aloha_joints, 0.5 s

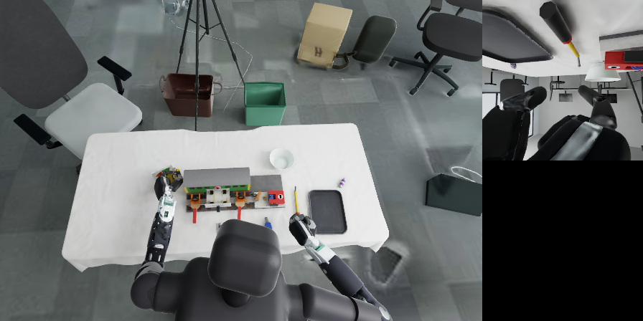R joints 2 -64 20 -127 118 -11 16, 314 -251 100, 86 -20 -47, 22 97 0, 39, tips 17 11 127, 21 79 147, 6 39 86, -11 34 83, -29 33 81. L joints -25 9 6 -80 -17 33 12, 480 305 77, 81 -18 -56, 25 97 4, 17, tips -35 14 128, -32 64 144, -11 34 85, 6 36 82, 22 39 80. Camera -10 -12 1197, 46 2 -89, 7 -100 2
[-0.432, 0.158, 0.109, -1.393, -0.293, 0.577, 0.213, 0.17, -0.035, 0.014, 0.128, -0.032, 0.064, 0.144, -0.011, 0.034, 0.085, 0.006, 0.036, 0.082, 0.022, 0.039, 0.080, 0.040, -1.123, 0.341, -2.210, 2.055, -0.183, 0.277, 0.39, 0.017, 0.011, 0.127, 0.021, 0.079, 0.147, 0.006, 0.039, 0.086, -0.011, 0.034, 0.083, -0.029, 0.033, 0.081]

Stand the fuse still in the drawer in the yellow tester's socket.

[-0.435, 0.151, 0.110, -1.366, -0.293, 0.550, 0.224, 0.00, -0.035, 0.013, 0.128, -0.032, 0.065, 0.144, -0.011, 0.034, 0.085, 0.006, 0.036, 0.082, 0.022, 0.039, 0.080, 0.040, -1.123, 0.341, -2.210, 2.055, -0.183, 0.277, 0.44, 0.017, 0.011, 0.127, 0.021, 0.079, 0.147, 0.006, 0.039, 0.086, -0.011, 0.034, 0.083, -0.029, 0.033, 0.081]
